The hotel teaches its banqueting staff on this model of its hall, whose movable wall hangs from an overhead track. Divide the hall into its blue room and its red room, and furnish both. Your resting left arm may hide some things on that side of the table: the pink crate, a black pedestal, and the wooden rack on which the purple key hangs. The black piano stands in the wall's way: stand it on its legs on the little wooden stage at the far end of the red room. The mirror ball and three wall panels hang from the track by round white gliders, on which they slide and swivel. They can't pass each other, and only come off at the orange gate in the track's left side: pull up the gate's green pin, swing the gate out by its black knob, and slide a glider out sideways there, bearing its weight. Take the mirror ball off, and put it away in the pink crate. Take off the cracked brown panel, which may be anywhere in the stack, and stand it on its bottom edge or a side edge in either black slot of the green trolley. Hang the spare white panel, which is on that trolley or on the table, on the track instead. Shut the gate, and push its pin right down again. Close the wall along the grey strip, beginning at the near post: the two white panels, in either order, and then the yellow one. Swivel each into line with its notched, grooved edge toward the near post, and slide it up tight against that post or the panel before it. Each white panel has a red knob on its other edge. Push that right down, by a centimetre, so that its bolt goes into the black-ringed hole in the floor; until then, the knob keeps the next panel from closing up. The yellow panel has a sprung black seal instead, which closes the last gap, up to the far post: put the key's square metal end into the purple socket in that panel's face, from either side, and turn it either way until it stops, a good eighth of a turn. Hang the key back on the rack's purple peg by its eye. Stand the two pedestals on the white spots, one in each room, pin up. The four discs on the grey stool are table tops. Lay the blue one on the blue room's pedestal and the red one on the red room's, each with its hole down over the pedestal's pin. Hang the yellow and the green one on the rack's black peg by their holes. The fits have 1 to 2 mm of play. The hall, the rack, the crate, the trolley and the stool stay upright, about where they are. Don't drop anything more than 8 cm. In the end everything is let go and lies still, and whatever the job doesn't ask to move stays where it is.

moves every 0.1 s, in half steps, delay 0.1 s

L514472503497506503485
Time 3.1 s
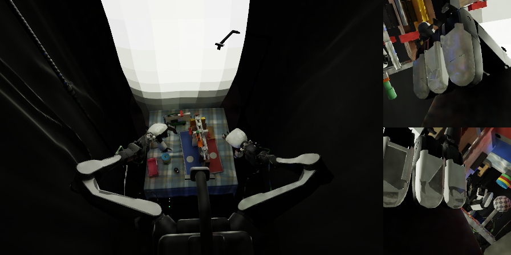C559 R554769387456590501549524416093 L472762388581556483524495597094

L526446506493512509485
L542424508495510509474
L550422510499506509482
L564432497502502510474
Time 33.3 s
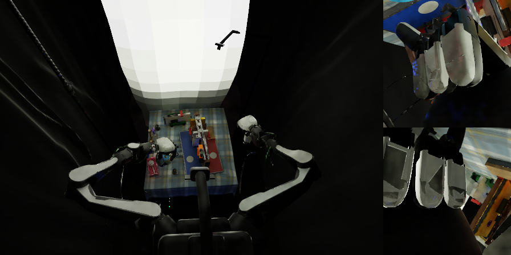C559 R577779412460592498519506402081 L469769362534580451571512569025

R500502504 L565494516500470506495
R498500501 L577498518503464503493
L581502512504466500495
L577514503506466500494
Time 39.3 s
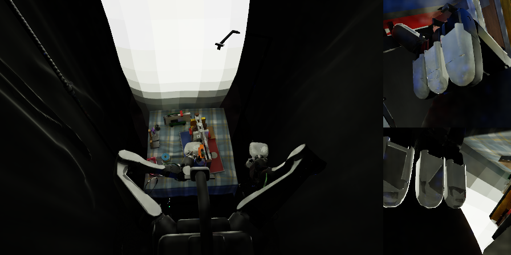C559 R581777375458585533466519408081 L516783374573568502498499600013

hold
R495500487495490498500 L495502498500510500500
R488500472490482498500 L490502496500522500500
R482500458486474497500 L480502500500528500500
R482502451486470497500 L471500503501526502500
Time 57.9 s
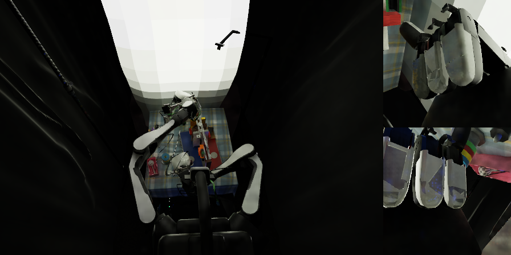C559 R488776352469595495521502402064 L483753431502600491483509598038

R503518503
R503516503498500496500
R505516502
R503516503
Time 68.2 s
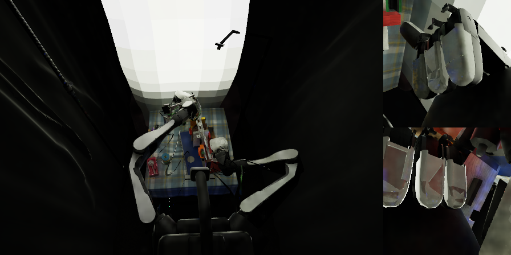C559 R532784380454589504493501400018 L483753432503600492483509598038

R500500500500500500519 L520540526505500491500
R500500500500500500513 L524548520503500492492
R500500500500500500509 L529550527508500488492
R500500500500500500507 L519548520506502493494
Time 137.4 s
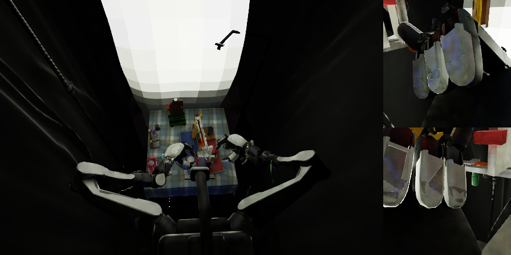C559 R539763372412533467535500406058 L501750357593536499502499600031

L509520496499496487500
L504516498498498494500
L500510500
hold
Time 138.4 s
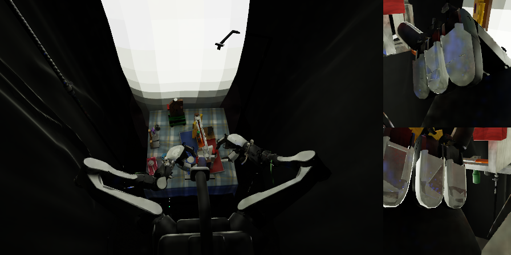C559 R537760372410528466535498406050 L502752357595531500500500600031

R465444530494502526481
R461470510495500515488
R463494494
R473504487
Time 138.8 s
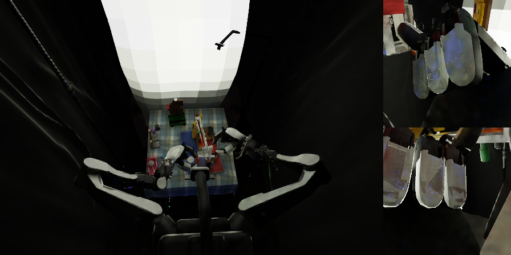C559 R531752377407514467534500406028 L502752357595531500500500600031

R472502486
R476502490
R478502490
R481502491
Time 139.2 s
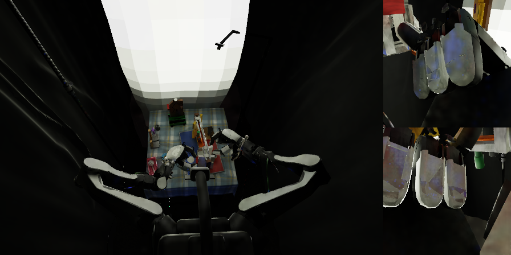C559 R527752375407515467534500406028 L502753357595531500500500600031

R484502492499500503489
R482502492499500503489
R481502491498500501493
R485502491
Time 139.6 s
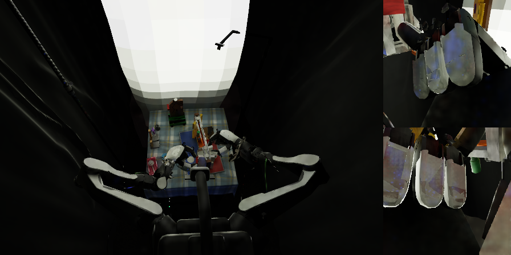C559 R524753374407514467533500406018 L502753357595531500500500600031

R491500495498498501484
R497500497500498500484
R498500501500500500491
R497500499500500500493
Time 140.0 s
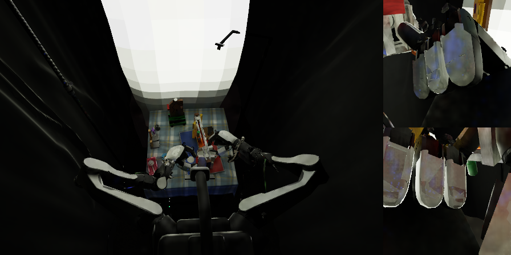C559 R523753373407513466534500406011 L502753357595531500500500600031

R499500498500500500493
R499500498500500500493
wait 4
R500500520499502498493
R500500541501504497493
R496500552502508499493
R494500552500510500493
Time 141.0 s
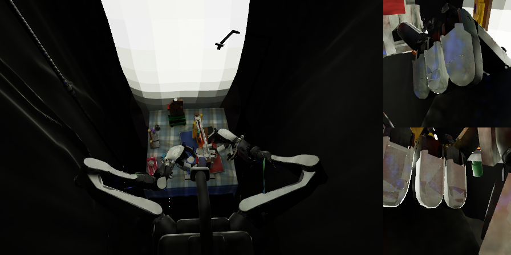C559 R522753377406514468533499405011 L502753357595531500500500600031

R494500533498508501493
R495500528500508500493
R495500530500510500493
R495500530498510501493
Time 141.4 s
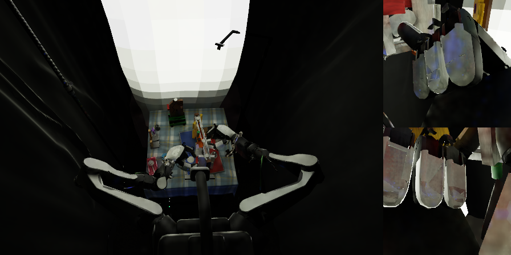C559 R521753384405514473527499404011 L502753357595531500500500600031

R498500520498506501493
R498500516500504500493
R499500518500506500493
R499500518500506500493
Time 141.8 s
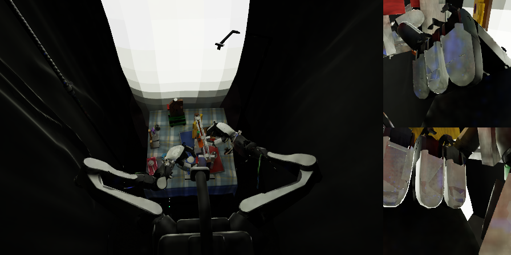C559 R520753387404514477523499403011 L502753357595531500500500600031

R499500518500506500493
R499500518
R498500516500504500493
R500500511500504500521
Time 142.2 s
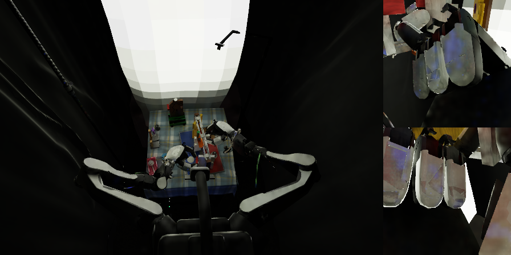C559 R520753390403514480520499402011 L502753357595531500500500600031

R500500506498502501521
R502500504500500500514
R501500502500500500510
R501500502500500500507
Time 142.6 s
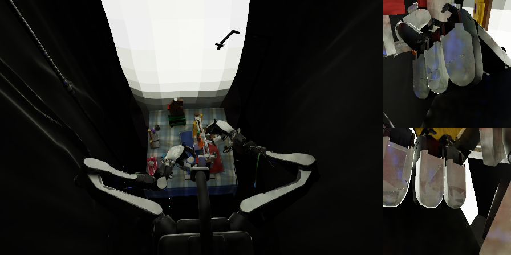C559 R520753391403514482518499402020 L502753357595531500500500600031

R501500502500500500506
R501498502500500500505
R501500502500500500505
R500500500500500500505
R500500500500500500505
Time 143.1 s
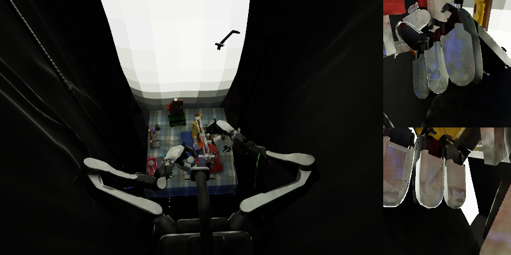C559 R520753392403514482518499402021 L502753357595531500500500600031

R500500500500500500505
R500500500500500500505
R520496502500500500505 L496498506502500488495
R540492507 L493496514501500476495
R564494512503502497505 L487504521498498475495
R575496514506504493505 L490510524499498477500
R580504499510502483513 L511508515501498487500
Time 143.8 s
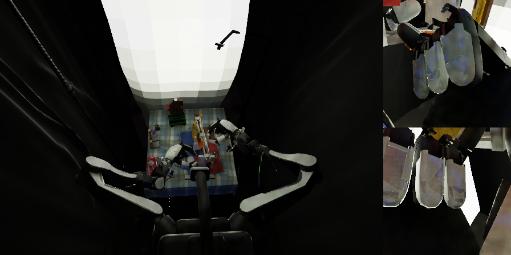C559 R528752392403514481519499402022 L501751359599512499501500600027

R577510483514500472513 L527510508
R552506485509500481511 L528502499
R551504481509498481516 L532496498
R558510478513496475514 L532500499
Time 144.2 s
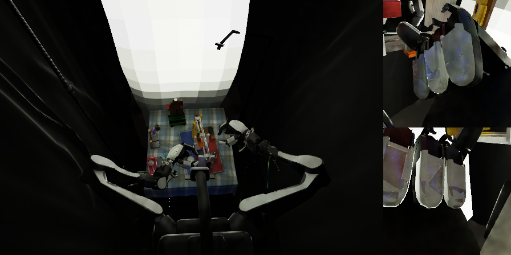C559 R539753391406528482519503402030 L505753360599511500500500600027

R551508481510498478511 L526500500
R557504485510500478516 L527498497500502496489
R563506480513498473514 L523500499501500497489
R550506484509498479512 L518500501501500497493
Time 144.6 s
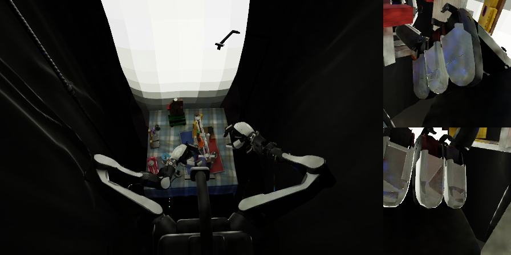C559 R550756386413546483523508403043 L509753360599511500500500600018

R554502484509498479516 L513500499499502498483
R562504483513496473515 L504500500500500500484
R550506484509498479512 L501498502500500500492
R551500487509498479516 L501498502500500500492
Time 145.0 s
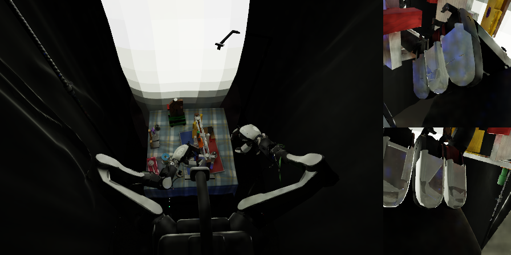C559 R561758383422560485526510404053 L511753360600510499501500600011

R558502484512496471514 L501498502500500500492
R570504481513496464519
R565500484511496469516
R543498489507498480512
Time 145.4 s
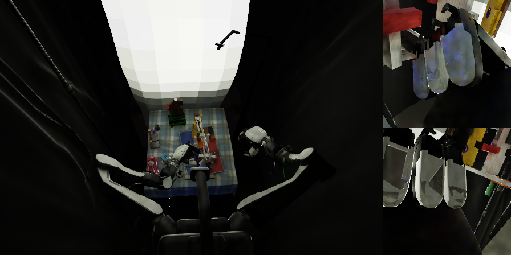C559 R571759381434574488530512405064 L511753360599510499501500600011

R535500490506498482516
R531500491506498484514
R529500492505498485511
R524500494504498488507
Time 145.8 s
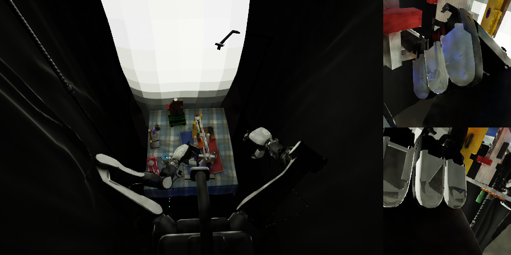C559 R578759379444582490533512406076 L511753360600510499501500600011

R517500495504498490506
R516500496502498490509
R514500496503498492508
R516498498503500492507
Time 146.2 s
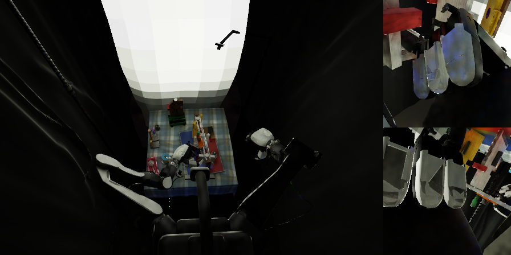C559 R582760378450586491536511407081 L511753360600510499501501600011

R516498496503500492505
R512500497501500493505
R506500498
hold
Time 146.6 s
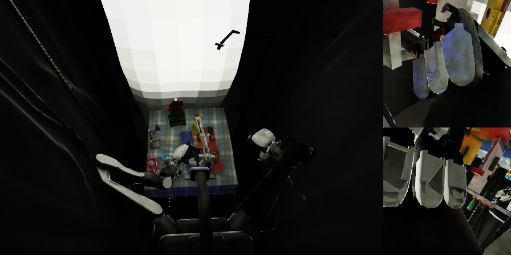C559 R584760378454588492536511408083 L511753360600510499501501600011

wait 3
L498500510500496500492
L495500519
L495500524500494500492
L496500517
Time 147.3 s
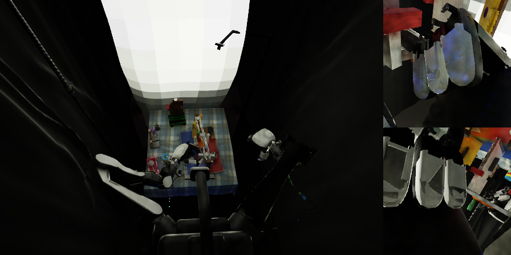C559 R584760378454589492536511407084 L510753363599510501499500600011

L498500512
L498500512500496500492
L496500517
L496500517500496500492
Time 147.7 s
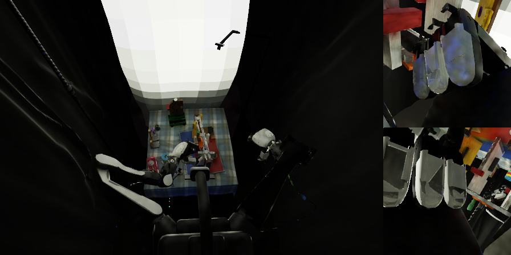C559 R584760378454589492536511407084 L510753365599511503497501600011

L497500514
L499500507500498500520
L499500503500498500520
L500502500500498500515
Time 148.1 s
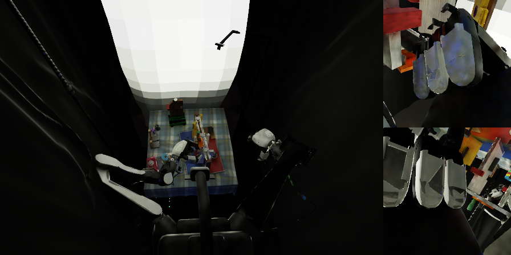C559 R584760378454589492536511407084 L509753367599511505495500600016

L500502500500500500510
L501502497500500500507
L500502500500500500505
L500502500500500500505
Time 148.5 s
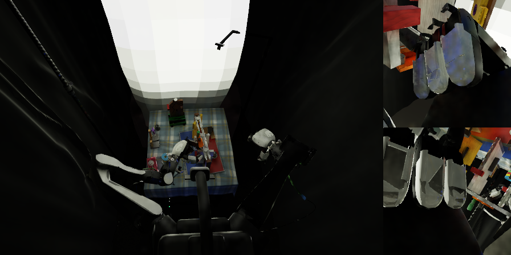C559 R584760378454589492536511407084 L509753367599510506494500600021

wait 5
L496502510500494496508
L491504521500490494508
L492502523500480496507
L495500519500474496505
L504496514500476496500
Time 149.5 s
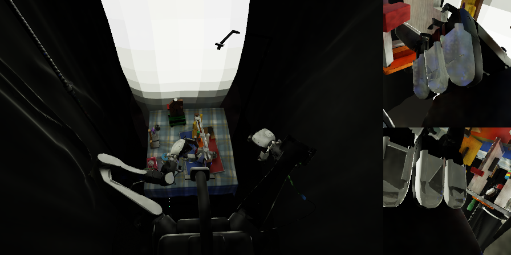C559 R584760378454589492536511407084 L507753371598508516484500599025

L508498510501480497500
L514496514501490497494
L520494518501498497494
L502498499499502498500
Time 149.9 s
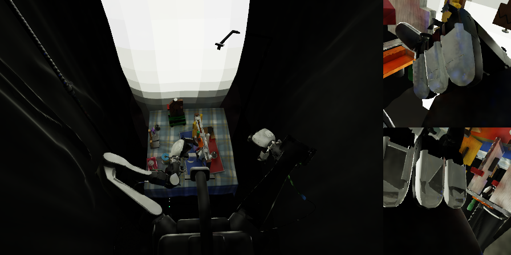C559 R584760378454589492536511407084 L508753374596507528472500596025

L483500479500504500500
L487504453500512500517
L495510437498520501517
L515508457498516501514
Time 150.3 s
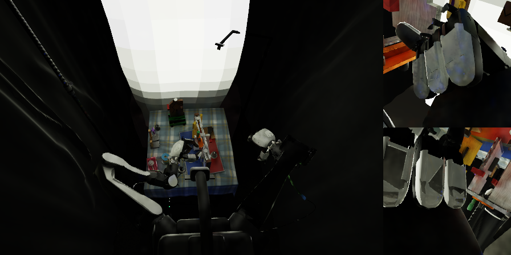C559 R584760378454589492536511407084 L507753370597505522478499597027

L524506484497506503510
L525500498498502501507
L524496501501502497506
L501498497502500499505
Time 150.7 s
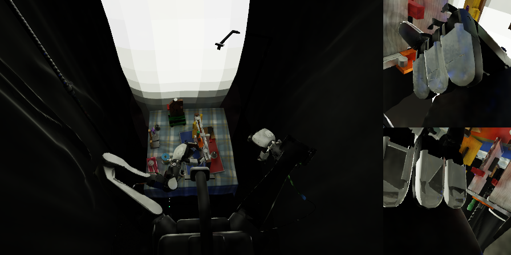C559 R584760378454589492536511407084 L511754366598507517483500599034

L481500491
L478500498497506503509
L480500508492510508509
L481498517489516511515
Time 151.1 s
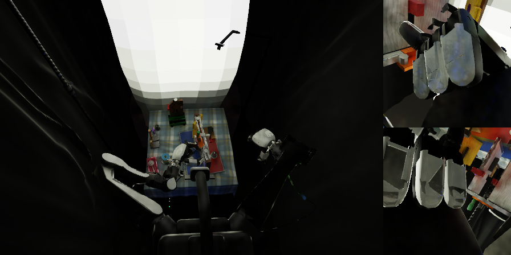C559 R584760378454589492536511407084 L509754365599508514486502599037

L480492519491518510514
L481492517495514509511
L478494520496512510515
L482496518491514510513
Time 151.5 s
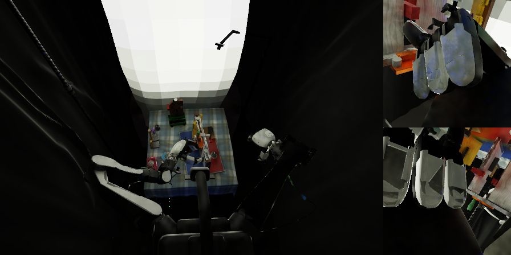C559 R584760378454589492536511407084 L507754367599514502497508600048

L484496518493514509510
L484496518497510508511
L486496514496508506509
L490496508497506503507
